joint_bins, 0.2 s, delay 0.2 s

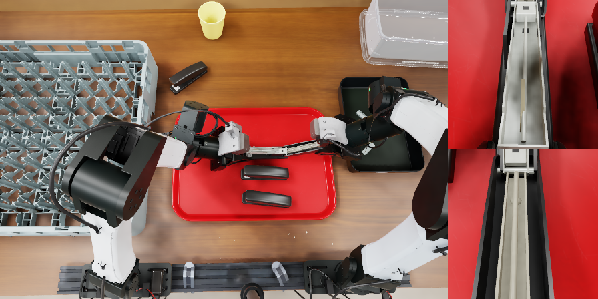R joints -12 109 64 -52 -32 -103, 302 -215 50, -2 56 -83, 100 -1 -3, 26. L joints -22 122 48 19 55 50, 300 -31 16, -1 -89 -46, -100 0 3, 29. Camera 64 30 785, 31 0 -95, -2 -100 0

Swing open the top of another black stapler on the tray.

128 129 128 129 128 128 119 128 128 128 128 128 128 0
